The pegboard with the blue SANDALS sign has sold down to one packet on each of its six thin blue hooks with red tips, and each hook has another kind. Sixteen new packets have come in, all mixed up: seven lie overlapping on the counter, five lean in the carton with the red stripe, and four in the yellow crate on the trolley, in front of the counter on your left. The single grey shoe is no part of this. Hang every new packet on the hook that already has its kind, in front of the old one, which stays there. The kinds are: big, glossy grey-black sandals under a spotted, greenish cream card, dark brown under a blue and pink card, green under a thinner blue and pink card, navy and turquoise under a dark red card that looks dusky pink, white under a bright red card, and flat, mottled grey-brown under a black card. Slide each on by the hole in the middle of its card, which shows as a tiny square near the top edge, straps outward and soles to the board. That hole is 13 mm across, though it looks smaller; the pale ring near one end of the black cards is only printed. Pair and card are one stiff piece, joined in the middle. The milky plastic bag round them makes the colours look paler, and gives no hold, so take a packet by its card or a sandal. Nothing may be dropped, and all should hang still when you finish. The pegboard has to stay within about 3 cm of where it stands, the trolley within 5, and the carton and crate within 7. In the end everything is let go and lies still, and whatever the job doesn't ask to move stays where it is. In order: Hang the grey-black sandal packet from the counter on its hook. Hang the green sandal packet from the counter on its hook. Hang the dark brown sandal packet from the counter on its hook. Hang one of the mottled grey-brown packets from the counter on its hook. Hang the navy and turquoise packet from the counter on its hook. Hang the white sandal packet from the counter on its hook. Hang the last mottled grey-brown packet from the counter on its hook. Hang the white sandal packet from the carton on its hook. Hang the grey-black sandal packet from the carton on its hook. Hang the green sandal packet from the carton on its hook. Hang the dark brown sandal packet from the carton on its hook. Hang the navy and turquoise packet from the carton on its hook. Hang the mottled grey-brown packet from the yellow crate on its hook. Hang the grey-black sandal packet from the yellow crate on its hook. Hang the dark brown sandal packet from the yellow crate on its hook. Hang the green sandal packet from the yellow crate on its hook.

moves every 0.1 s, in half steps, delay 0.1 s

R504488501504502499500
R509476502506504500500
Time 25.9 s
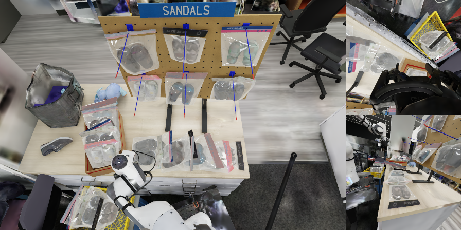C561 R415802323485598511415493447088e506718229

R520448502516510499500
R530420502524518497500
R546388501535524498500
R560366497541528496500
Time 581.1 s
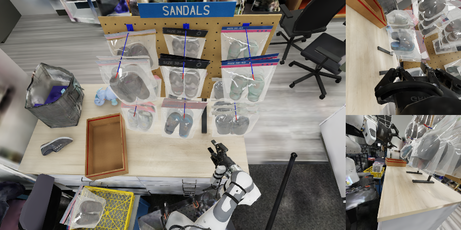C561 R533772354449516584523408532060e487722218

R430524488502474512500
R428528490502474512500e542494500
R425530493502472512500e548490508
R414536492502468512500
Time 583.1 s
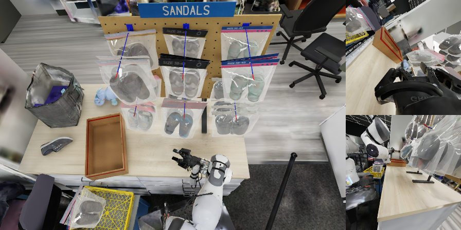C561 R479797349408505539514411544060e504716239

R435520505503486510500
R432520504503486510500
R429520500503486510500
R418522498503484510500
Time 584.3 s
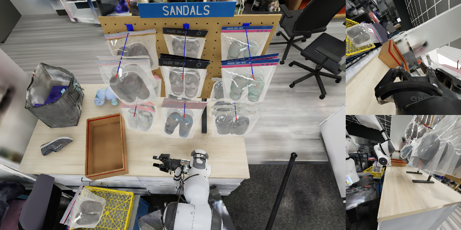C561 R448810343402499518509411544060e505717258

R433518487502494506500
R430522481501494504500
R429524480503496503500
R419528474503496503500
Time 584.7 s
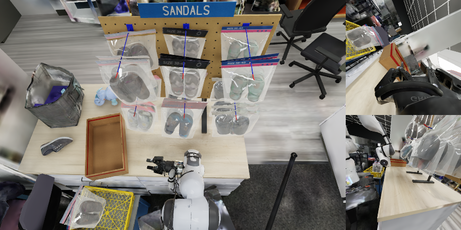C561 R437813339401497513508410543060e503718262

R434524480
R430528477502498499500
R430530475502498499500
R420532470504498499500
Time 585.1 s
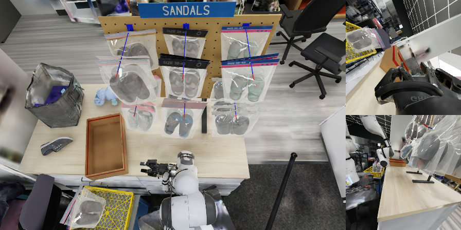C561 R427817335401496509508409541060e501718266

R436526475
R433528472504500499500
R431528473
R421532467503500497500
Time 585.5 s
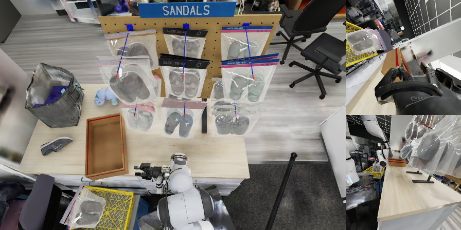C561 R417820331400496507507408539060e498719269

R435526471
R434528470503500497500
R431530473506502498500
R422534469506504498500
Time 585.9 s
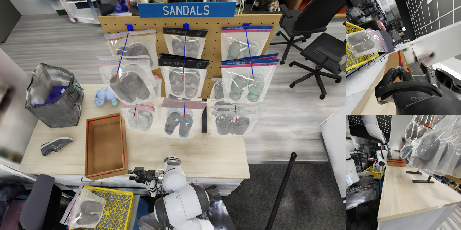C561 R407824325400497505505407537060e495720271

R436530473
R433532472503502497500
R430532475505502496500
R419534472507504496500
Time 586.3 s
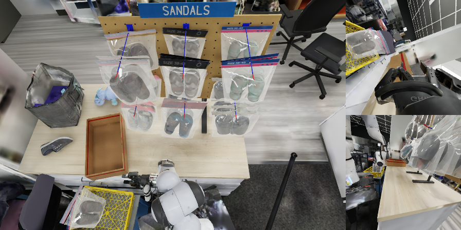C561 R398828320400497505505406535060e491721274

R431528479505502496500
R429532478505504496500
R425536481505504496500
R418540477507506496500
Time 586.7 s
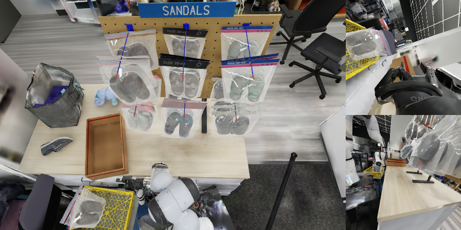C561 R388832315400498506504405531060e487723276

R432534481505504496500
R427538480505504496500
R424542483507506496500
R413546482507508496500
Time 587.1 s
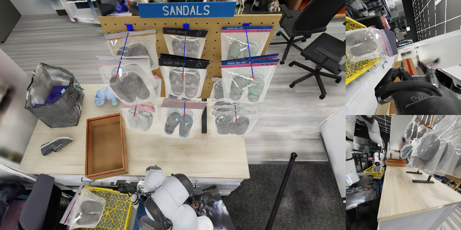C561 R378836310400499507503404528060e482726280

R428540484505506496500e449528524
R425544485507506496500e445534525
R423548488508506493500
R416554490510508493500
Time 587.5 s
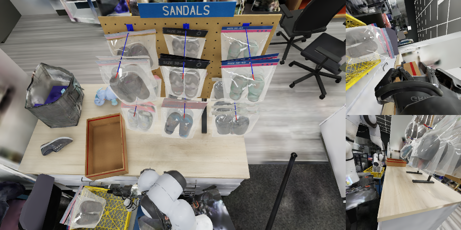C561 R368840306400499509503403524060e476730284

R432546495507506496500
R427550495507508496500
R422554496509508495500
R413560497511510495500
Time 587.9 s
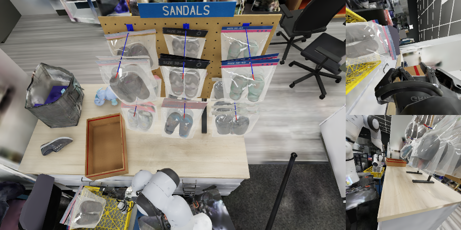C561 R359845304401500511502402519060e469735287

R427550495509508495500
R424554498509508495500
R421560501511510495500e451566538
R413564503513510494500e448576541
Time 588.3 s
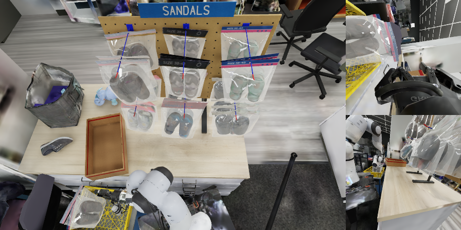C561 R349851303401500514502401514060e462741291

R430556502509508495500
R427560507509510495500
R426566510511510495500
R421566507513510494500e452584529
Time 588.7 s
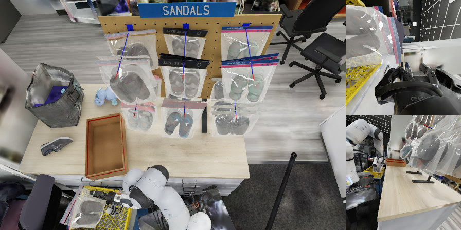C561 R339856303402500518501400508061e457750295

R430558502511508495500e463576530
R437554504509508495500
R449552511507508496500
R456548513507508496500
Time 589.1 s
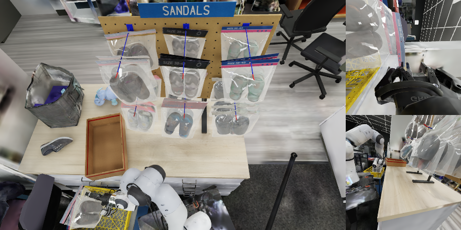C561 R329862303402500520501400503061e452759299

R461544510505508494500e489560526
R466538504505506494500e494556529
R471534502503506495500
R477532507503506495500
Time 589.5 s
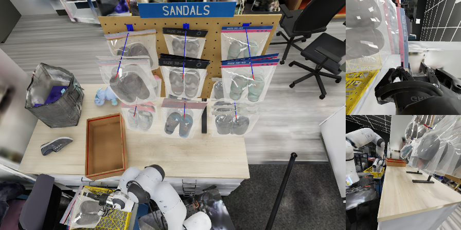C561 R324865303403499522500400499061e451765301

R481532508503504495500
R480530504503504495500e506548527
R482530501e509550531
R486526502
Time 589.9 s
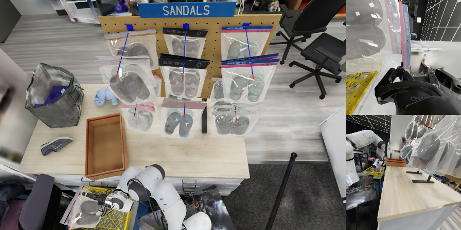C561 R321867304403500524500400498061e451769304

R493526504
R498524501
R499520496
R498516492
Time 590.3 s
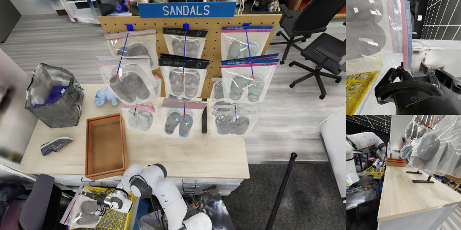C561 R320869305403500526499400498061e452773307

R498512492
R499508496
R499506498
hold
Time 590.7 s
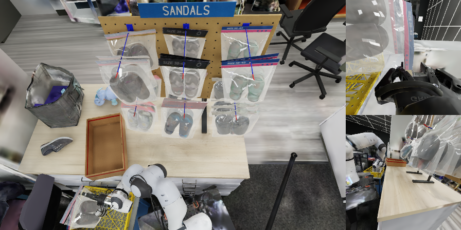C561 R320870305403501525498400498061e452774307

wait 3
R496500499502504501500
R490500501502508501500
R478500502503518503500e497542511
R468502503502530506500e491564513
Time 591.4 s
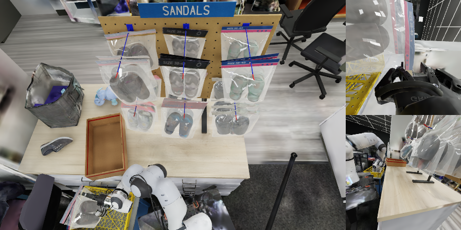C561 R320870304403501526498400497061e452776307

R457504509500538506500
R455510518500544506500
R454514526499536504500e494608516
R457514532499530502500e501602516
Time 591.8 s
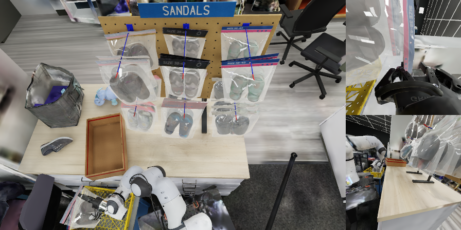C561 R313869303407498538501400495061e450783308

R468514541498524501500
R477512542498518501500
R482508537498512501500e515562514
R483504526498508501500e519558515
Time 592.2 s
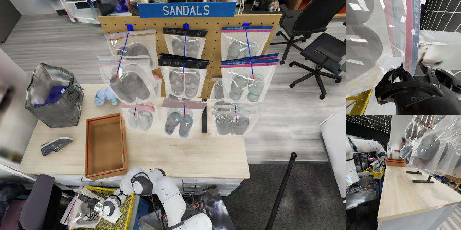C561 R308870306411496545501400494061e450794309

R484502522498506501500
R487506520
R488506516
R485504513e510538505
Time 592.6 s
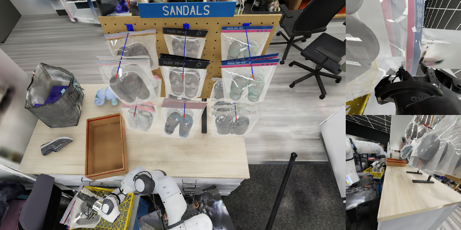C561 R305871309412496548501400495061e451800311

R488500508498502499460e511532507
R492500507498502499460
R500504506498502499460
R502504506500502500460
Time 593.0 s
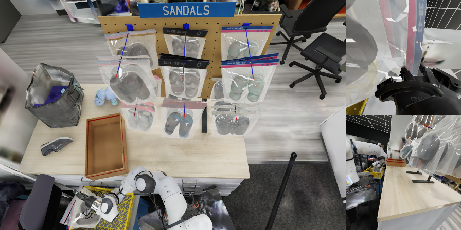C561 R303871310412497548501400495044e451803311

R503502503500500500460
R503500503500500500460
R503500503500502500460
R503500503
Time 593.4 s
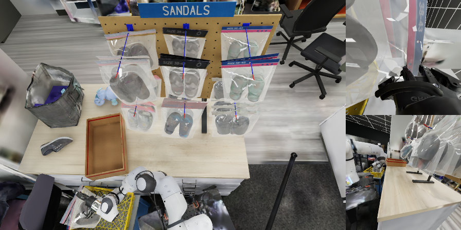C561 R303871310412497548501400495040e452804311

hold
hold
hold
hold
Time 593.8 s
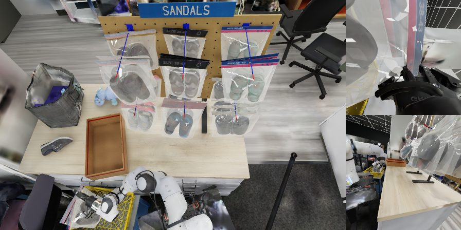C561 R303871310412497548501400495040e452804311

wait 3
R502492501
R502486501
R506462500
R508440500
R514406498
R517378495e543434531
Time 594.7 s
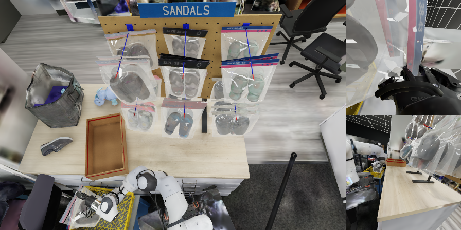C561 R303867311413497549501400494040e454804312

R520356492e549418531
R523344487500496500490
R523342479506492505490
R520342471511488509490
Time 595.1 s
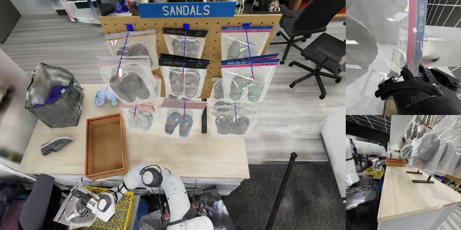C561 R305848312414494550503400494040e460798316

R518344461519484515490
R513342454525480522490
R512336448533476528490
R512334448536474529490
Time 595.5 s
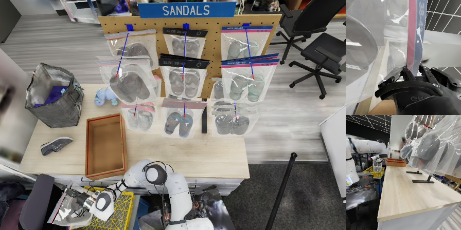C561 R306823307412480543513402482040e465788319

R512332450536472531490
R511328453536470529490
R511328459535466527490e521374473
R508326464536462523490e521366466
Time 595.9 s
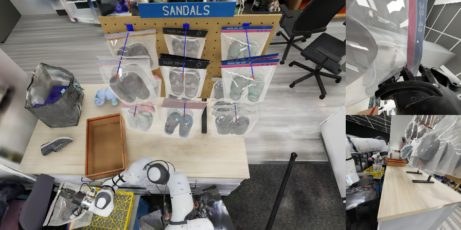C561 R307803303413462531528409468040e468781319

R504328478536458516490
R500326492537458512490
R495332518535460504490
R493340538531462499490
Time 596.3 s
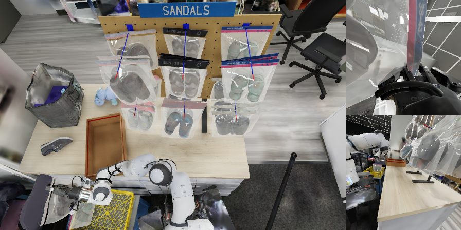C561 R308780302415449510543420458040e471769316

R491354559524466491490e515382439
R489364576519470486490e506394438
R492378590513476480490
R493386602510482476490
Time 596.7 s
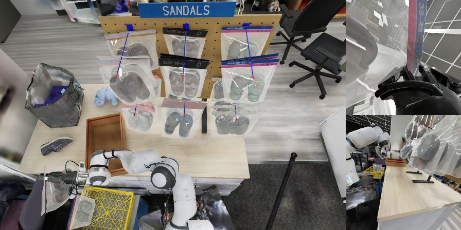C561 R308760312414449491549425455040e475758312

R496404599505490475490
R498418592501494475490
R501430581497496476490
R500448554496496480490
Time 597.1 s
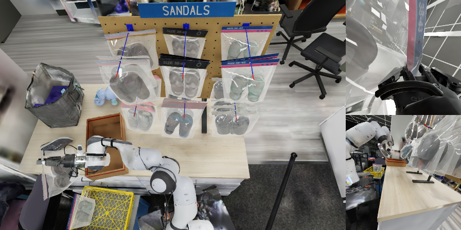C561 R309748328410458485544422454040e476750308

R502450556494500481490
R505448559494502479490
R511442570491506478490
R508446554492504481490
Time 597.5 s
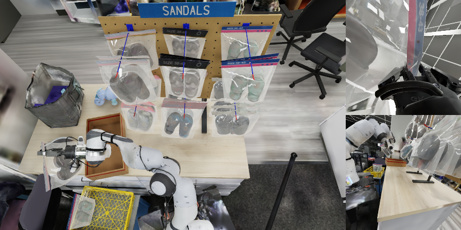C561 R311743338407465487537419455040e476747305

R514442554492508481490
R519442555491510478490
R526438565489512476490
R522444552490510480490
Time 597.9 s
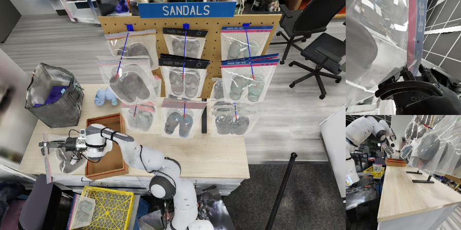C561 R313738348404472491529415456040e477744303

R530440552490512480490
R538442551487516479490
R547438559487520477490
R540444544489516483490
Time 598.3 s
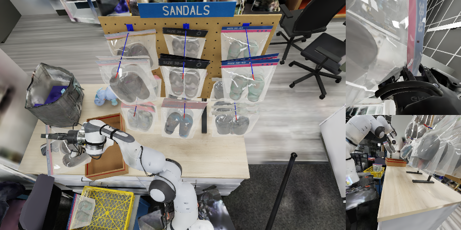C561 R318732357402480498519411458040e478740299

R550442541489518483490
R558444541486522481490
R568442546484526480490
R558448533487520485490
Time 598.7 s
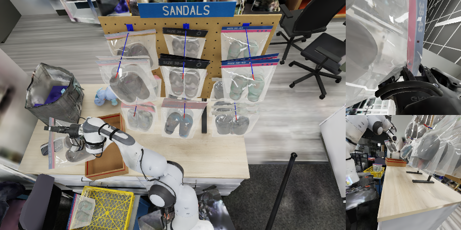C561 R324727365401488508508409460040e479736294

R565448529487522485490
R573452526485526486490
R584454531483530484490
R568462519485524486490
